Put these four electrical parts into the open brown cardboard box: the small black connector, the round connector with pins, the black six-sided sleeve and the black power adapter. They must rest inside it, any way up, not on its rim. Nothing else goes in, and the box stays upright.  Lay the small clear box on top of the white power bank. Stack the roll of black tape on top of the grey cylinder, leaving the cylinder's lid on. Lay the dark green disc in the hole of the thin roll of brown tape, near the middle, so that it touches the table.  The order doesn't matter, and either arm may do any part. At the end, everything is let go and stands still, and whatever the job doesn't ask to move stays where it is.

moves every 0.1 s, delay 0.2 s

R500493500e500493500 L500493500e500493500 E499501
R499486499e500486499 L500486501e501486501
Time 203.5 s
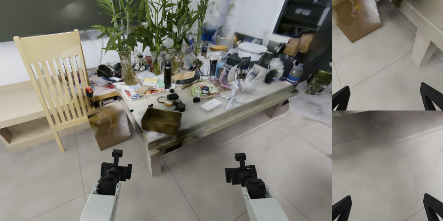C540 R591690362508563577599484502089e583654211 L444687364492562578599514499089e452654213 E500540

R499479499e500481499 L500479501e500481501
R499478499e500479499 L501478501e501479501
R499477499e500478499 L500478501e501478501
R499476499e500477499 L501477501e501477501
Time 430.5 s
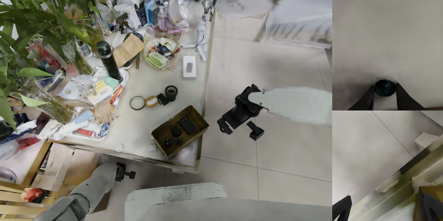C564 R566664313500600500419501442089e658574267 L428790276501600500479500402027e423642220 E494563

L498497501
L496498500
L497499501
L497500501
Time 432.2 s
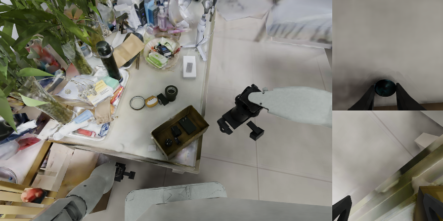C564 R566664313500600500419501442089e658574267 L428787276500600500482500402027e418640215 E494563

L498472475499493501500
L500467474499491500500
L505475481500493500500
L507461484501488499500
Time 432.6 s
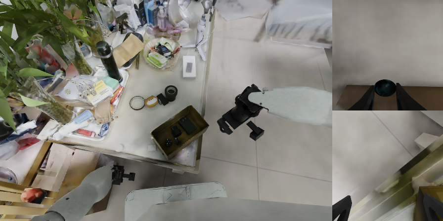C564 R566664313500600500419501442089e658574267 L430771268499600500496500400027e404633202 E494563

L505449479499481500500
L511435482500485499500
L510437478499491500500
L514437481499494499500
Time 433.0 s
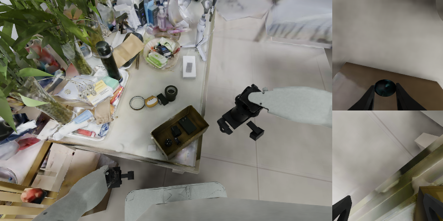C564 R566664313500600500419501442089e658574267 L431751265498600501516501401027e395626192 E494563

L517436486500495499500
L517436491500496499500
L518436494500496499500
L518436499500497499500e486482491
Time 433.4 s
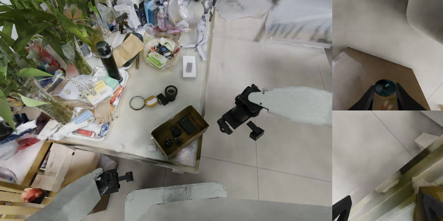C564 R566664313500600500419501442089e658574267 L437725258499600499525499403027e384614185 E494563

L519436501500497499500e489485494
L518440511
L519443514499502499500
L515447536503503500500
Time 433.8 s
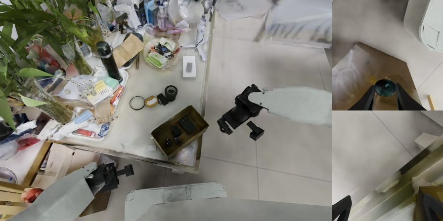C564 R566664313500600500419501442089e658574267 L443698261500600497530498405027e379608184 E494563

L520452541502504498500e512523524
L521460553501504498500
L517466568503503499500
L520479577502503499500e523532568
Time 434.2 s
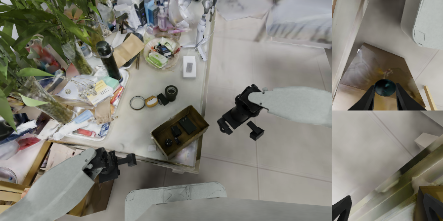C564 R566664313500600500419501442089e658574267 L447678276499600499526499403027e382613191 E494563

L522486591e533537578
L526491603e541538588
L530493613e547536598
L531494622e552531606
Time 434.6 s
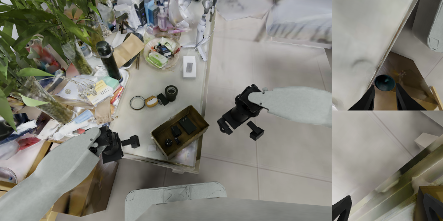C564 R566664313500600500419501442089e658574267 L449676289499600498526499404027e386618203 E494563

L534496629e558526612
L535498631e562521613
L537500633e566515613
L535503622e564510604
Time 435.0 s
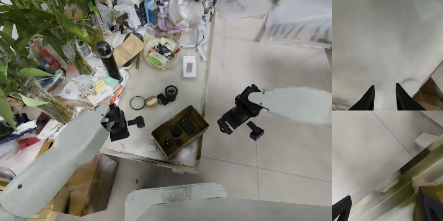C564 R566664313500600500419501442089e658574267 L453677311499600499527499404027e395625221 E494563

L534505610501503500500e560506594
L531506591501503500500e553502578
L527506573501503500500e544500562
L520503547501503500500e530499540
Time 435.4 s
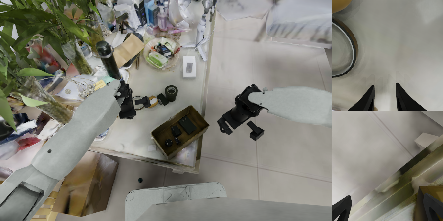C564 R566664313500600500419501442089e658574267 L460681338499600499526499404027e407627242 E494563

L509497525
L501496507
L499501503
L500502501
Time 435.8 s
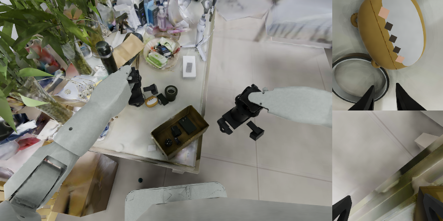C564 R566664313500600500419501442089e658574267 L464680347500600500526500403027e414627251 E494563

L500503500
L500503500
L500503500
L500502501
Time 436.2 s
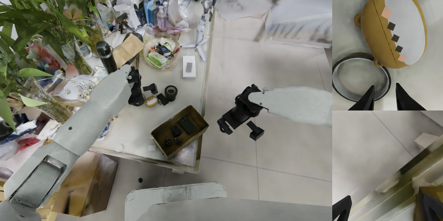C564 R566664313500600500419501442089e658574267 L464680347499600500525500403027e414627251 E494563

L500502500
L501502500
L501502500
L501502500
L497488492500500500509
L494473484500500500509
L486469463501502500509
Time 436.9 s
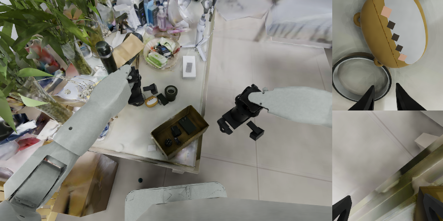C564 R566664313500600500419501442089e658574267 L464678345500600498523498403032e410626249 E494563

L478473448502502500505
L475487433500503501500e445483452
L475501425499504501500e446480447
L481503420499506500500e451479442
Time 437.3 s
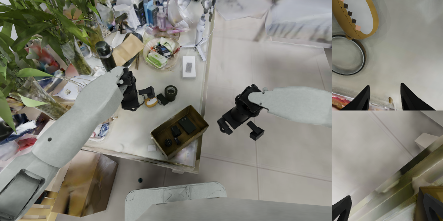C564 R566664313500600500419501442089e658574267 L458667330500600501519501402039e400622240 E494563

L484501414499507500500e454476436
L482501411499506500500e456471433
L480501411499506500500e458465432
L481500408499506500500e459458431
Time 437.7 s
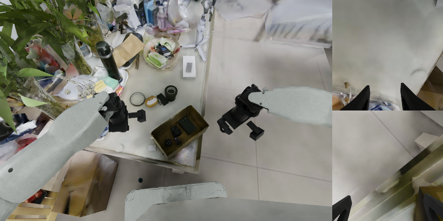C564 R566664313500600500419501442089e658574267 L451668302500600500510500400039e383613219 E494563

L481500402499507500500e459448428
L484499408498507500500e464448435
L485499414498507500500e468447440
L490498431498506500500e475457454
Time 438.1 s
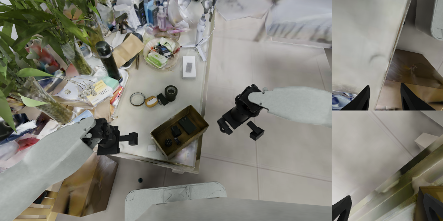C564 R566664313500600500419501442089e658574267 L446668284500600500506500400039e374604204 E494563

L494498447499505500500e482467467
L498499462499504500500e487476478
L501500476498503499500e493487488
L503500489
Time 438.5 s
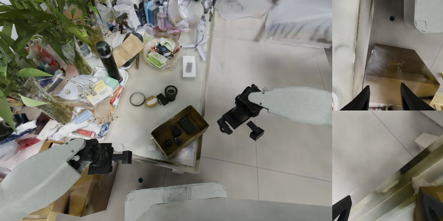C564 R566664313500600500419501442089e658574267 L443668269499600499502499400039e369596195 E494563

L503498500
L503499500
L504499499
L504499499
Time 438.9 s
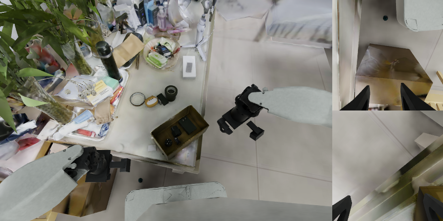C564 R566664313500600500419501442089e658574267 L443668268500600498501498400039e368594193 E494563

L503500499
L502500499
hold
hold
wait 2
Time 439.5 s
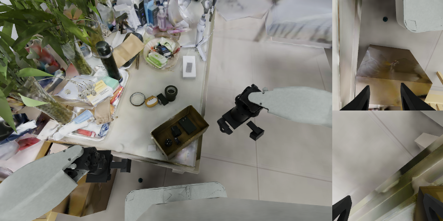C564 R566664313500600500419501442089e658574266 L444667268500600498501498400039e369594193 E494563

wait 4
L500502500 B496498500
L500502500 B493495500
L500502500 B489492500
B486490499
B485490500
L500502500 B484489500
L500502500 B484489500
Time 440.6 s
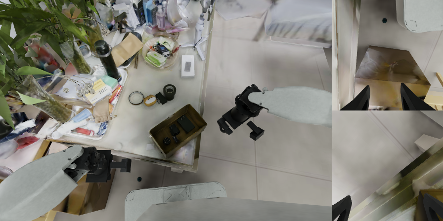C563 R567662316500600500418501443089e658572269 L444666272500600498500498400039e367592199 E494563

L500502500 B484489500
L499502500 B485489500
L499502500 B485489500
L500502499 B485489500
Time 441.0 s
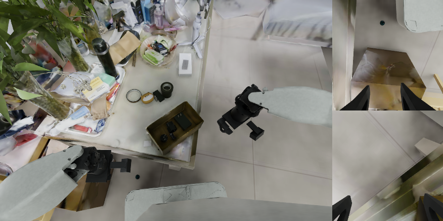C563 R565666311500600500418501443089e656576264 L442670267500600498500498400039e366596194 E494563

B484489500
B488492500
B492496500
B495498500
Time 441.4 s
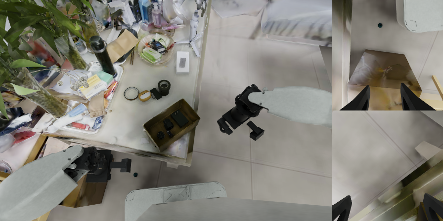C563 R569662315500600500418501442089e660572269 L447666271500600498500498400039e370592197 E494563

hold
hold
hold
hold
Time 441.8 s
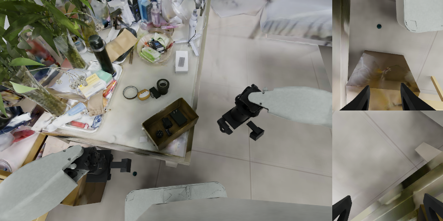C565 R569667310500600500418501443089e660577263 L446670266500600498500498400039e371598192 E494563

L500517501501503501500
L501532502501505501500
L503552502500508500500
L504562505500510499500
L505567504500510499500e526538494
L504566507501510500500e526537497
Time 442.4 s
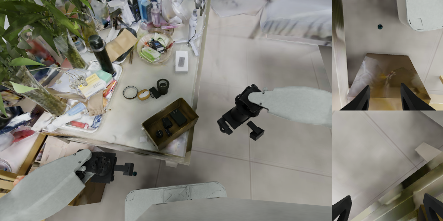C565 R569667310500600500418501443089e660577263 L447691267499600500486499401039e376606191 E494563

L505567504500506500500
L506569498
L504567503
L504566504
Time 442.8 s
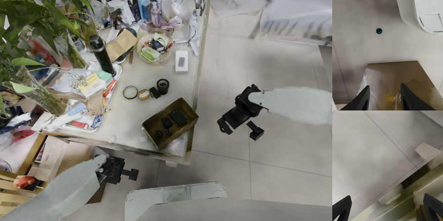C565 R569667310500600500418501443089e660577263 L447718268499600500479500402039e386619190 E494563

L505567502
L505567501
L506567502
L506567503
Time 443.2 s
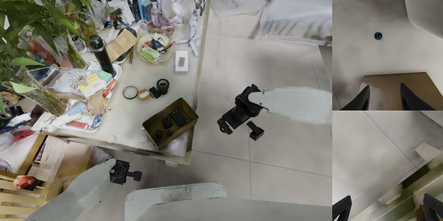C565 R569667310500600500418501443089e660577263 L447741268499600500479500402039e397629192 E494563

L508567507
L510566510
L512559513
L513553514
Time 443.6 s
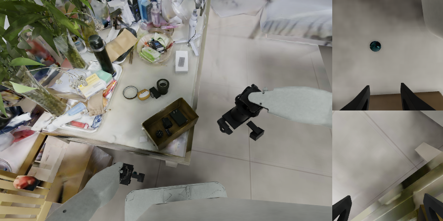C565 R569667310500600500418501443089e660577263 L448768269499600500479500402039e412640198 E494563

L511542513
L509533510
L506524506
L502520505
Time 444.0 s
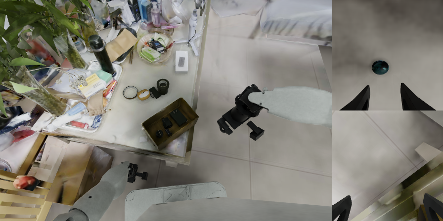C565 R569667310500600500418501443089e660577263 L451785273499600500479500402039e427647207 E494563

L502515503
L502512502
L503507501
L503504501
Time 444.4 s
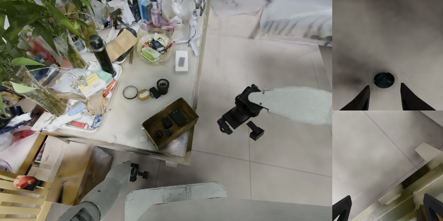C565 R569667310500600500418501443089e660577263 L450791274499600500480500402039e433649212 E494563

L502502501
L501502500
L502502501
L502502500
L502502501
L501502500
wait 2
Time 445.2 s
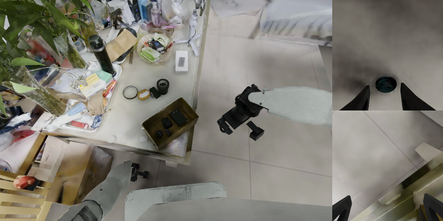C565 R569667310500600500418501443089e660577263 L451792274499600500479500402039e434649213 E494563

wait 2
L500502499
L501503498
L500504498
L500504499
L501504499
L501503501
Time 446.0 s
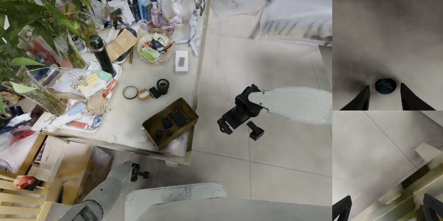C565 R569667310500600500418501443089e660577263 L451792274499600500479500402039e435649213 E494563

L501503501
L500503501
L500503501
L500502501
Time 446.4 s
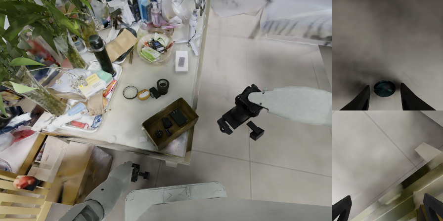C565 R569667310500600500418501443089e660577263 L451793274499600500479500402039e436649213 E494563

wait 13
L500502500
L500502500
L500502501500500499495
L500502500500500499495
L500502500500500500495
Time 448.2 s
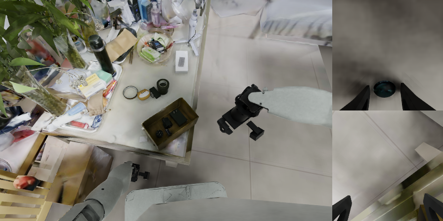C565 R569667310500600500418501443089e660577263 L451793274500600500479500402035e436649214 E494563

L500502499500500500495
L500502499500500500495
L500502499500500500495
L499502500
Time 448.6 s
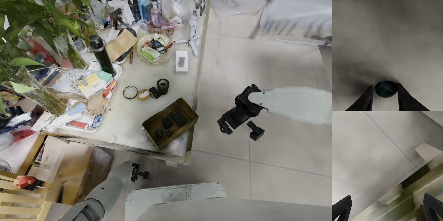C565 R569667310500600500418501443089e660577263 L451793274500600500479500402029e436649214 E494563

hold
hold
hold
L500502499
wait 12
L500502500500500500495
L500502500500500500495
L500502500500500500495
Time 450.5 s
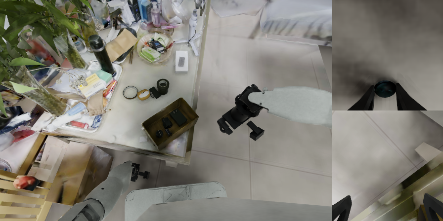C565 R569667310500600500418501443089e660577263 L451793274500600500479500402027e436649214 E494563

L500502499500500500509
hold
hold
hold
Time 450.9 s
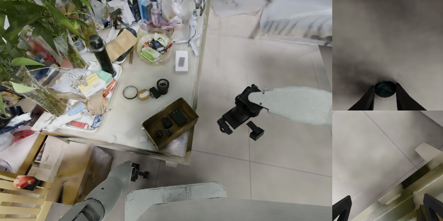C565 R569667310500600500418501443089e660577263 L451793275500600500479500402027e436649214 E494563

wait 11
L500500500
L500499500
L499496501
L498493501
L494479497499498501500
L489466493499496502500
L484455491500495501500
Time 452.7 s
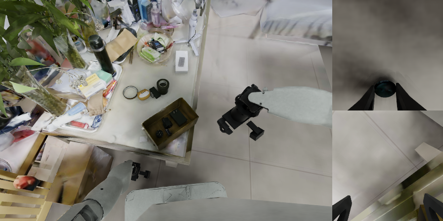C565 R569667310500600500418501443089e660577263 L454787275501600500479500402027e429647209 E494563

L482460490500495502500
L482453488500495502500
L489462490499496501500
L490450491500494500500
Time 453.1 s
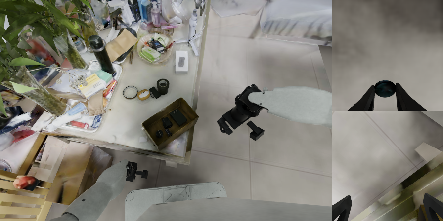C565 R569667310500600500418501443089e660577263 L450769272501600500484500401027e416642199 E494563

L489462490499494502500
L488447493501494501500
L489464489499495502500
L492445495500495500500
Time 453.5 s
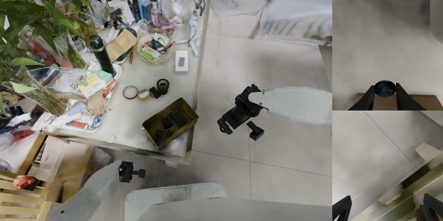C565 R569667310500600500418501443089e660577263 L447754270500600500492500400027e405635192 E494563

L490430493498492501500
L491410501501492500500
L487412499500492502500
L489414504500492502500
